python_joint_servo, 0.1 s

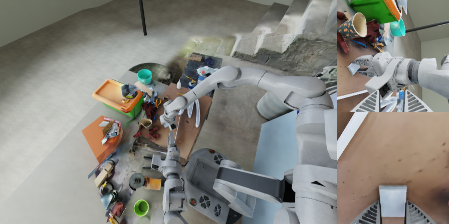R joints 28 -21 -112 -71 -16 -7 62, 593 -120 17, 21 -15 -97, 60 80 0, 35. L joints 59 37 -6 -117 -136 52 39, 467 48 254, 45 -80 -40, 5 -43 90, 34. Camera 338 315 1007, 25 -46 -85, -88 -47 0
right.servo_j([0.491, -0.364, -1.959, -1.236, -0.279, -0.120, 1.084])
right.gripper.move(0.035)
left.servo_j([1.025, 0.643, -0.106, -2.048, -2.379, 0.915, 0.688])
left.gripper.move(0.034)

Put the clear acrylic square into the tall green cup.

right.servo_j([0.533, -0.396, -1.952, -1.305, -0.267, -0.136, 1.119])
right.gripper.move(0.031)
left.gripper.move(0.035)
